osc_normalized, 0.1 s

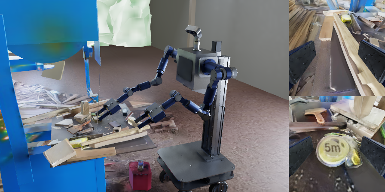R 746 -132 38, 86 8 -50, 9 -100 0, 85. L 566 294 141, 86 -6 -50, -7 -100 1, 72. Camera 1030 1677 860, -32 -88 -34, -94 34 0

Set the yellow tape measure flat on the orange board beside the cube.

[0.003, 0.001, -0.020, 0.000, 0.000, 0.000, -0.99, 0.000, 0.000, 0.000, 0.000, 0.000, 0.000, -0.67]
